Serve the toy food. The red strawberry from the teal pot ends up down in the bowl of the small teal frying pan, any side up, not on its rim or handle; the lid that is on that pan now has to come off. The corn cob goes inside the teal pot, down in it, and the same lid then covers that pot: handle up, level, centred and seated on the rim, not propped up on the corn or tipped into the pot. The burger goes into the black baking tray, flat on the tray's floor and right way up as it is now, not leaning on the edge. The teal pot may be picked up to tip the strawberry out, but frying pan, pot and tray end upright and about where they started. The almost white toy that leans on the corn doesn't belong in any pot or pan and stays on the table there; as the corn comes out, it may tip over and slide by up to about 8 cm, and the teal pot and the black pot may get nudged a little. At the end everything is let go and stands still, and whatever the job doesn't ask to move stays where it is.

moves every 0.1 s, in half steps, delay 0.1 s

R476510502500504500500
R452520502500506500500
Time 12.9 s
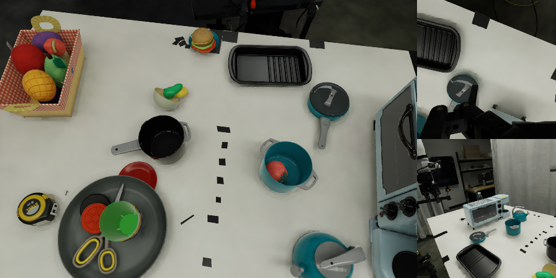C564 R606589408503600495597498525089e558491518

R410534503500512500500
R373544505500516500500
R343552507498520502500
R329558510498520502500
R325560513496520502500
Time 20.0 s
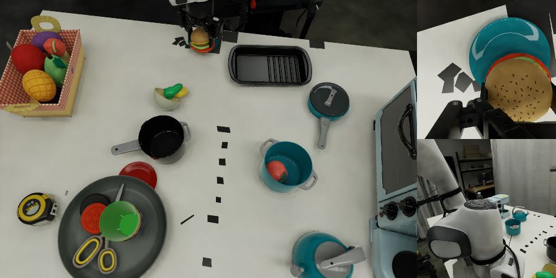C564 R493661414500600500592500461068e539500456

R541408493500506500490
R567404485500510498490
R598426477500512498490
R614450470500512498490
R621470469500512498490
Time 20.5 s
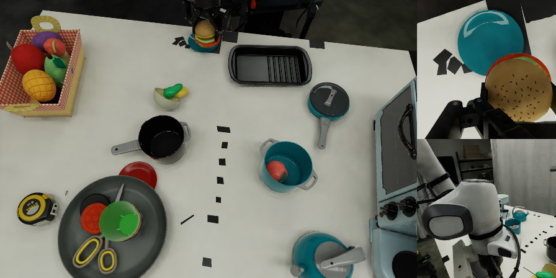C564 R500649408499600500591501459068e545495465

R623484467502510498490
R623488463502510498490
R621488461502512498490
R617496460502512500490
R613504458504512500490
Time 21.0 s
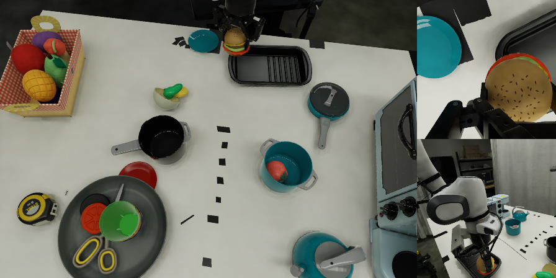C564 R522647398500600499589499454068e550493465

R583528466504510500490
R552554474504508500490
R521568484504506502490
R505572490502506502490
R501558492
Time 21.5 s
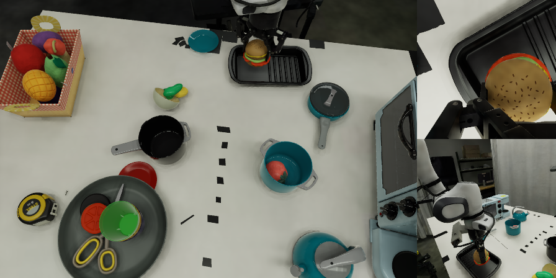C564 R535653393500600500587499451068e554496459

R503544492
R500528494
R500520494
R500510496
R500504498
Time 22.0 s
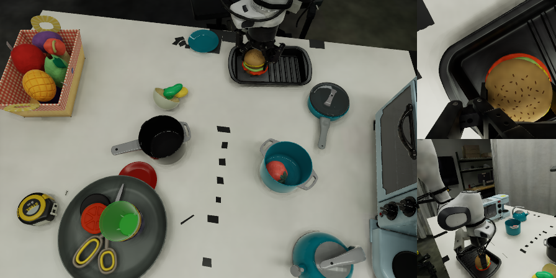C564 R535661392500600500587500450068e553501451

R500500498500500500516
R500502500500500500516
R500502500500500500516
R500500500500500500510
hold
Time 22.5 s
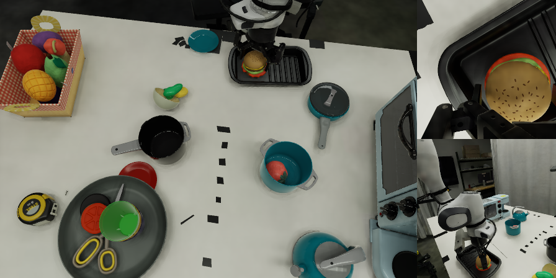C564 R535662392500600500586500450083e553501450

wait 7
R500484502
R502466502
R502440504
R506416506
R518400503502500500460
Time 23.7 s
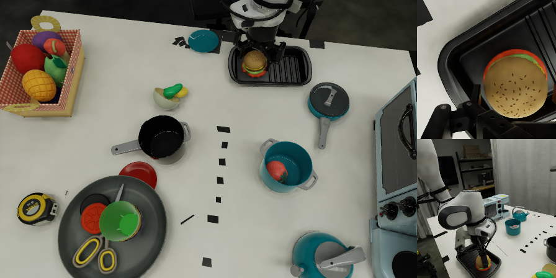C564 R535659391500600499587500450084e554500452

R534392500502502500460
R559410492502502500460
R575432485502502500462
R586460476504502500471
R593480467504502502481
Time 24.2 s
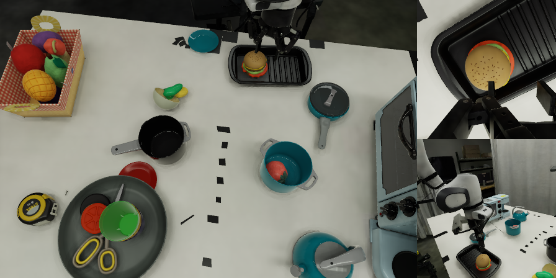C564 R543644386501600498587498451049e556494464

R602490453504502502490
R610496444506502502500
R621502433506504504500
R630506423506504504500
R635512416506504504500
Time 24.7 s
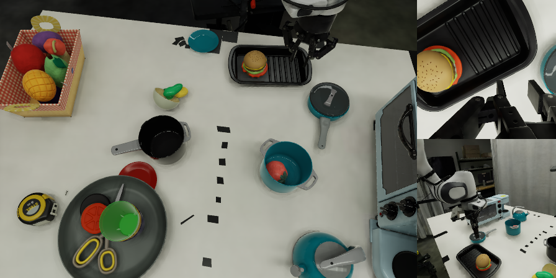C564 R564641376502600498587497451033e561495461

R637516414506502504500
R606542428506502506500
R576568443506504506500
R537576467506504506500
R511572481506504506500
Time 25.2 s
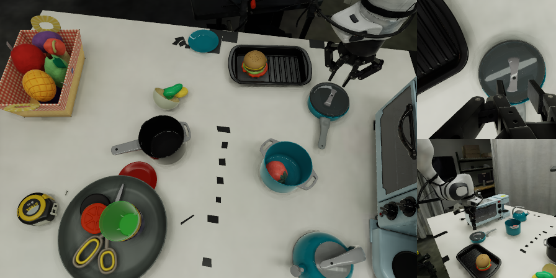C564 R587645364503600499587497451033e568501450

R499546488502502506500
R497524490500502506500
R497506492
R496500494
R496498496
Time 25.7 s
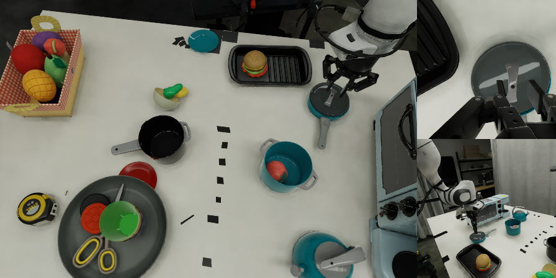C564 R588653362502600500587498451033e570506444

hold
hold
hold
hold
hold
hold
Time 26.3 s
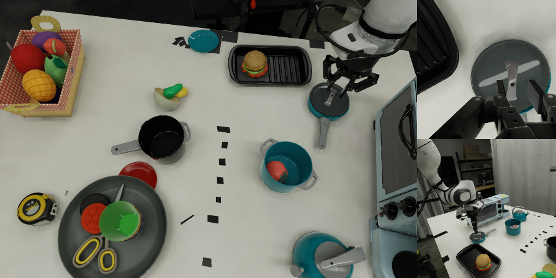C564 R588653362501600500587499450033e570506444

hold
hold
hold
hold
hold
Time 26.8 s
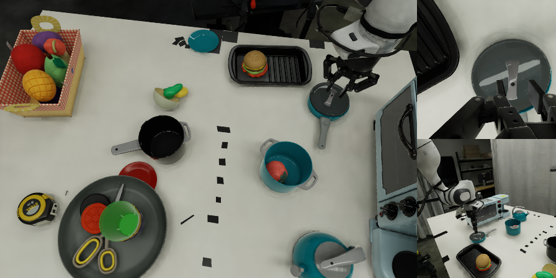C564 R588653362500600500586500450033e571506444

hold
R500506500
R500512498
R500514498
R500518496500498500500
R500520494
R501518492
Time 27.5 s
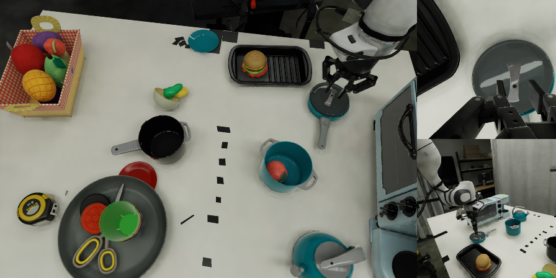C564 R587654362499600500586501450033e571507443

R501518492
R501518492498496498500
R500518494
R500516494
R500516494
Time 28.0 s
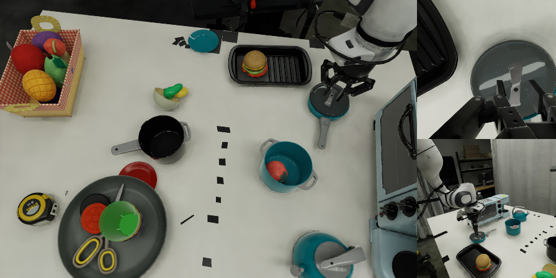C564 R587657362499600501587501450033e571509441

R500514494
R500514494
R500514494
R500518496
R500520496
R500500500500500500500
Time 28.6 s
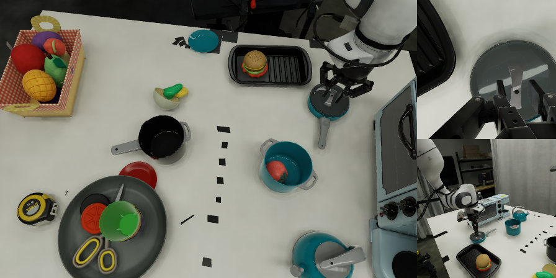C564 R587659361499600501587501450033e572510440

hold
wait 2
R500500500500500500466
R500500500500500500466
R500500502500500500469
R500502504500500500478
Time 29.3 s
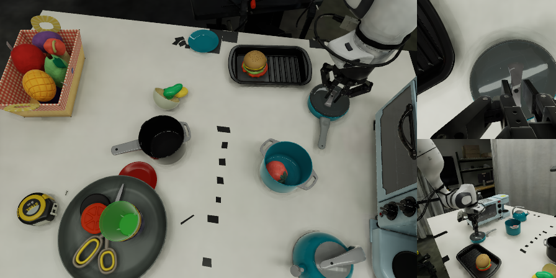C564 R587658361499600500587501450017e572510440

R500502504500500500488
R500502504500500500489
R500502504500500500489
R500502504500500500489
R500502504
R500502504
R500502504
R500502504
R500480504500496500490
R500460504500492500490
R474444494502482500490
R449432486502472498490
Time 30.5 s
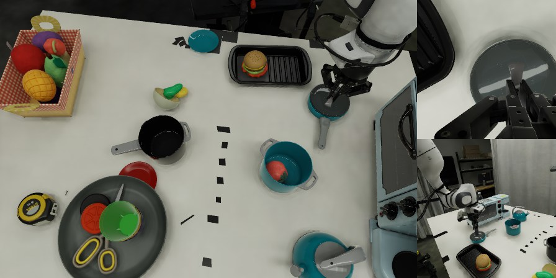C564 R587658361499600500587501451011e571509441

R410446471502464498490
R379468459500458498490
R359490450500456498490
R356504445502454498490
R370520442502456496490
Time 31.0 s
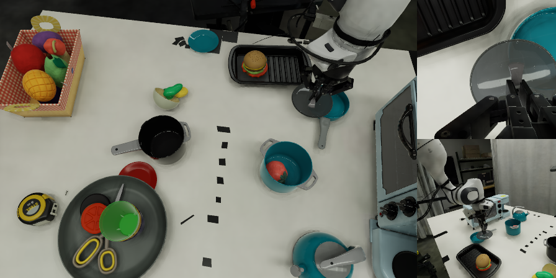C564 R569652355498600499596502471011e565508441

R388532442502458496490
R433550451502470496490
R469562460502480496490
R498556470500488494490
R510544473498490494490
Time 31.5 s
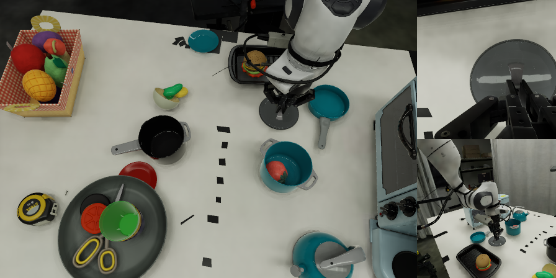C564 R550660350498600501599503488011e557514435

R508530475498492494490
R504518476496494496490
R502508476496496496490
R501508480496496496490
R501508482498496496519
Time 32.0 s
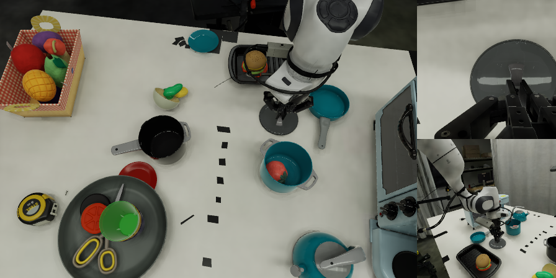C564 R551664349498600501599502489011e557517431

R501508484498496496519
R501508484498496496519
R501506484498496496510
R503506486498496496500
R503504486498496496500
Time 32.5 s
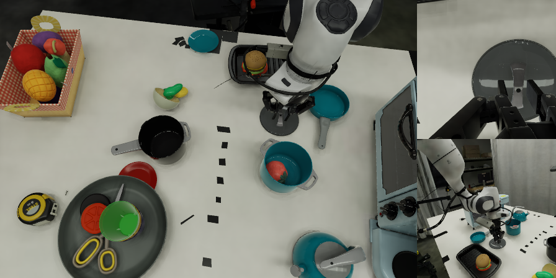C564 R551665348498600501599502489030e557518431

R503504486498496496500
R503504486498496496500
R503504486498496496500
R503504486498496496500
R501504488498496496500
R501504490
R501484492496494496500
R500462494494492494500
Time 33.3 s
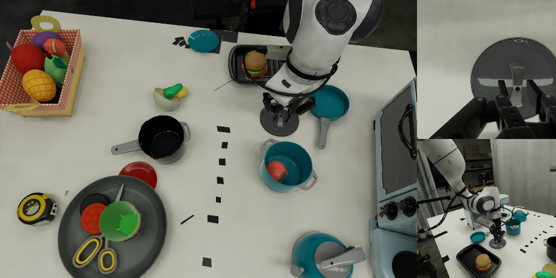C564 R551665347499600501600501491030e556518431

R499426488491486491500
R497390484489480489500
R496372470481470485500
R499368462479464480500
R499390460476454478500
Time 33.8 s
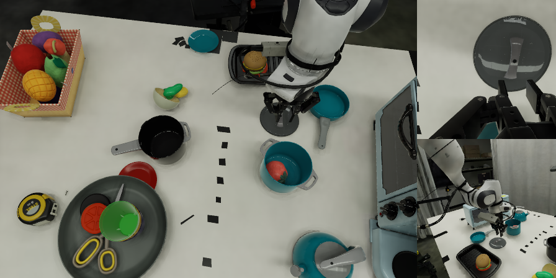C564 R551653340504600493600496503030e552514435

R499416458474446476500
R498442444470440474500
R497456426466438471500
R495470403462438469500
R496482387462436469500
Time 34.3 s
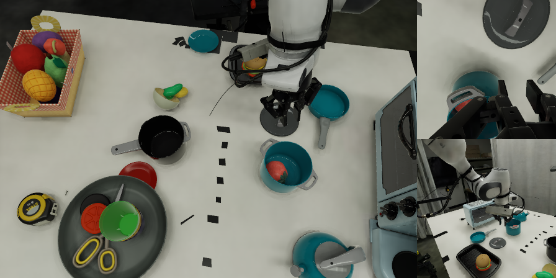C564 R550640330523595480591486540030e541512439

R499490380462436467500
R501492376462436467500
R503492378464440467500
R503490380466444467500
R504488388468448470500
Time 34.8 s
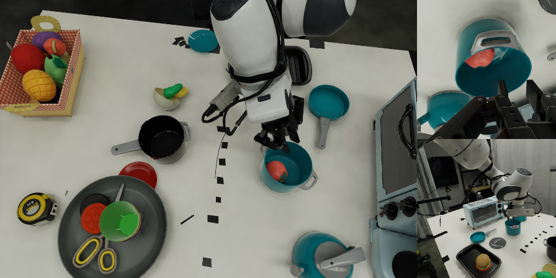C564 R548638312547585476565486575030e526527433

R504488394470452472500
R503496410472456474500
R502506422474460478500
R504518440477464482500
R509524455479468484500
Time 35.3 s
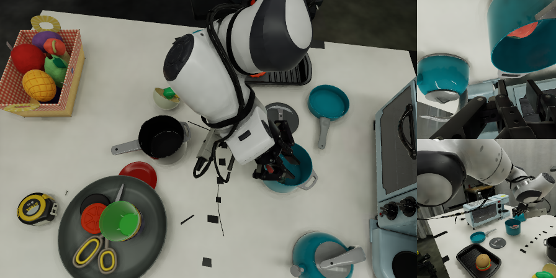C564 R547637298566572479539491592030e521550425

R512526467481472487500
R512522475483476489500
R509516481487482491500
R509508483488486495500
R511500485490490497500
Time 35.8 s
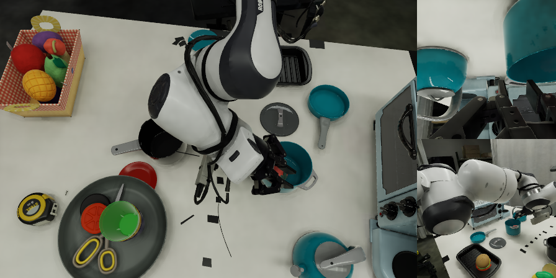C564 R547643295574566484525496597030e525569420

R513494487492494499500
R515490491494494500500
R514488495496494500500e521516493
R514486495496494500500
R514488497496494500500
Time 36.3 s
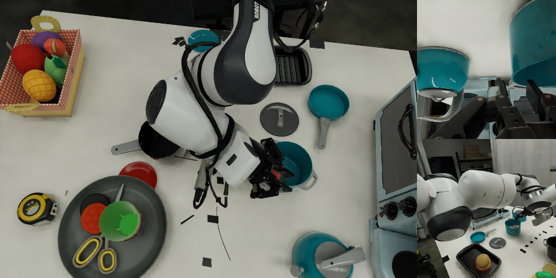C564 R546644294574565483524498597030e529575419

R516490497496494500500
R518490497496494500500
R518490499498494500500
R518488497498494500500
R518488497498494500500
R516490497e510502497
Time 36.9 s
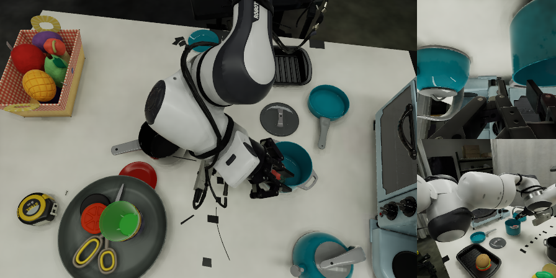C564 R546643294575564483523498597030e530577419

R516492497e506498496
R516490497e504494498
R514490499e500488498
R512488501e498484500
R512486501e496480500
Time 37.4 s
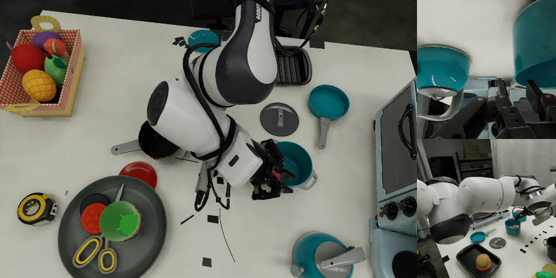C564 R547644293574565483522500598030e531579418

R514486503e494478500
R514486503e494476500
R516486503e494474500
R516486503e494474500
R516486503e494474500
R516486503e494474500
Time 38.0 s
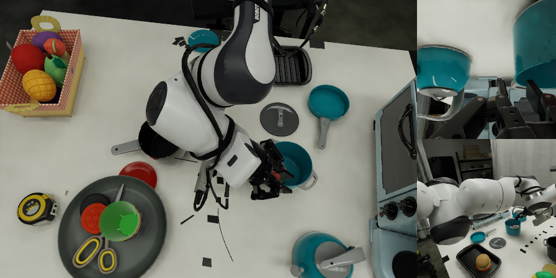C564 R546644293574565483522500597030e532580418

R516486501e494474500
R518484501e494472500
R520482501e494472500
R520482501e494472500
R518484501e494472500
R518484501e494472500
R522502502
R528520502e508506499
R528528502e516516497
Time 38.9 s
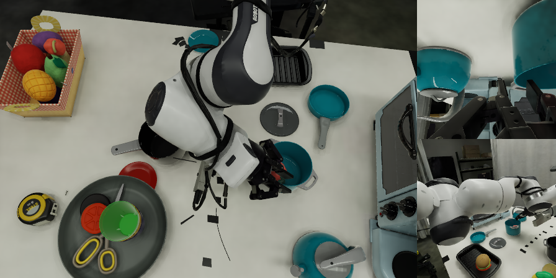C564 R546645293574564483523499597030e531580418

R528530498e520522495
R523524494
R519516489
R517504487
R515496487494496502500
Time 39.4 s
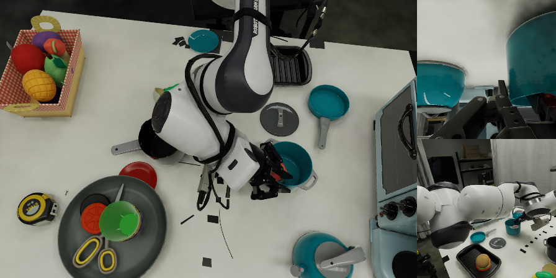C564 R548652295575564484523497597030e532583419

R515492485494496502470
R515490485494496502470
R517490487496496502473
R517490487496496500482
R517492489496496502491
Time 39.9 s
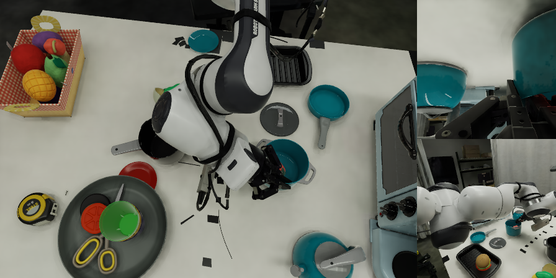C564 R548652295575564484523498597009e533584419

R517492489496496500491
R517492489496496500491
R517492489
R517492489
R517492489
R517494489
R513480491
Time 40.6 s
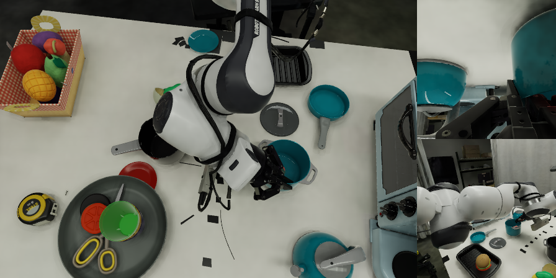C564 R549651294575564484522499597009e533584418

R506466494
R500450496
R498436500
R500428506e441406512
R501424512e433394515
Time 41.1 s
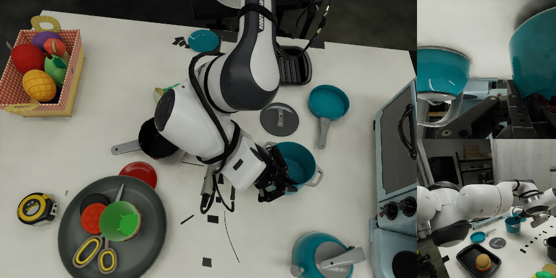C564 R550646292575563482522502597008e534582418

R505428520506498502492e422378522
R500440534508496505492
R501452544507494513492
R502460550505494520492
R510462559502492532492
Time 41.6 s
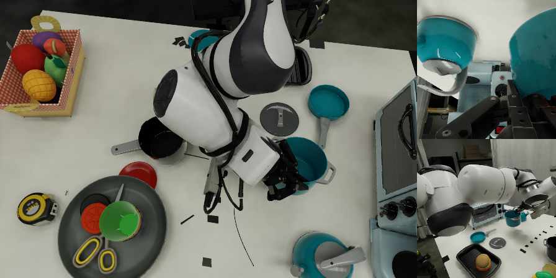C564 R551634290574565480521506598008e527569419

R515462571499488540492
R514464587496486548492
R511466599496486554492
R506472611496486556492
R503476621494488558492
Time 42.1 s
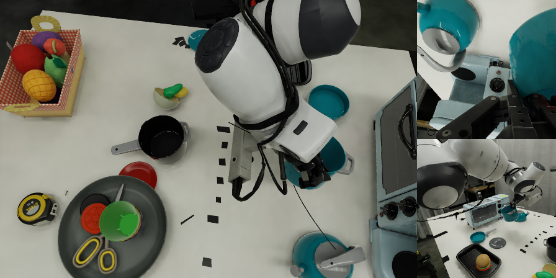C564 R559624293560577478511518598008e524547425

R506482633492490560492
R507486645490492559492
R509492653490494559492
R505496657490496557492
R499502652488498555493
